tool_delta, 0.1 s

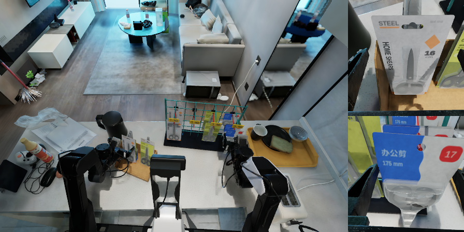R 322 769 468, 11 19 98, 99 0 -11, 83. L -263 864 469, 32 43 84, 93 1 -36, 100. Camera 1051, 1 79 62, 100 -1 0

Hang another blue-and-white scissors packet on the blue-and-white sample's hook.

R495501508500500501459 L501502505500500500501
